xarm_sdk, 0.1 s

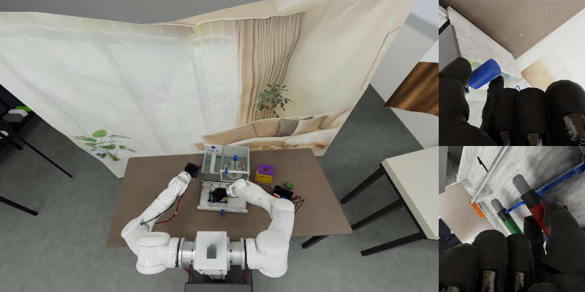R 423 5 30, 10 4 -99, -7 -100 -5, 12, tips -17 -143 193, 1 -154 177, -18 -126 102, 0 -129 94, 5 -127 81. L 555 155 154, 15 -27 -95, 98 -7 18, 33, tips -25 139 192, -12 172 189, -16 121 101, -5 122 92, 9 124 83. Camera -127 -53 1317, 62 3 -78, 1 -100 -3
right.set_servo_cartesian([423.3, 5.1, 30.4, -177.2, -5.3, -4.3])
right.set_gripper_position(107)
right.move_thumb(-16.9, -143.2, 192.7)
right.move_index(1.1, -154.1, 177.2)
right.move_middle(-18.3, -125.6, 102.4)
right.move_ring(-0.4, -129.0, 93.5)
right.move_little(5.2, -126.6, 81.2)
left.set_servo_cartesian([554.8, 154.6, 154.3, 169.5, 14.6, 83.0])
left.set_gripper_position(311)
left.move_thumb(-25.2, 139.1, 191.8)
left.move_index(-12.1, 172.4, 188.8)
left.move_middle(-16.1, 121.4, 100.6)
left.move_ring(-5.3, 122.0, 91.6)
left.move_little(9.2, 124.2, 83.1)

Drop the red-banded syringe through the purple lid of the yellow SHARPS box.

right.set_servo_cartesian([422.4, 5.0, 34.7, -177.2, -5.3, -4.3])
right.set_gripper_position(0)
right.move_thumb(-17.0, -143.1, 192.7)
right.move_index(1.1, -154.2, 177.3)
right.move_middle(-18.5, -125.7, 102.3)
left.set_servo_cartesian([554.8, 154.7, 154.4, 169.5, 14.6, 83.0])
left.set_gripper_position(333)
left.move_thumb(-24.4, 139.7, 191.6)
left.move_index(-12.0, 172.2, 188.8)
left.move_ring(-5.3, 122.0, 91.5)
